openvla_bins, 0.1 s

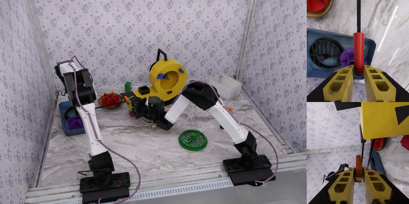R -126 -3 1394, -74 -42 52, -9 84 54, 14. L -355 42 1358, 18 78 60, 44 48 -76, 18. Camera 941, 0 -81 -58

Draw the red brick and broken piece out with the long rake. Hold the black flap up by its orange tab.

128 128 128 128 128 128 0 130 128 129 127 127 129 0
